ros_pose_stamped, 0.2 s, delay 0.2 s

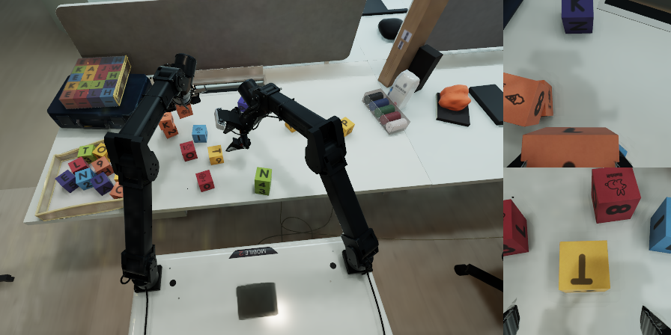R 416 54 102, -8 67 -74, 100 10 -1, 77. L 539 205 171, 54 20 -82, 34 -94 -1, 43. Camera -193 4 843, 55 -3 -83, -8 -100 -2
right_pose: {position: {x: 0.4163, y: 0.0543, z: 0.1023}, orientation: {x: -0.628, y: -0.689, z: -0.239, w: 0.272}}
right_gripper: {position: 0.0774}
left_pose: {position: {x: 0.5393, y: 0.2046, z: 0.1706}, orientation: {x: -0.938, y: -0.165, z: -0.298, w: 0.056}}
left_gripper: {position: 0.0428}

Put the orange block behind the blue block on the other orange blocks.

right_pose: {position: {x: 0.4198, y: 0.0588, z: 0.0945}, orientation: {x: -0.618, y: -0.696, z: -0.237, w: 0.279}}
right_gripper: {position: 0.0779}
left_pose: {position: {x: 0.5292, y: 0.2159, z: 0.1810}, orientation: {x: -0.929, y: -0.206, z: -0.297, w: 0.074}}
left_gripper: {position: 0.0000}
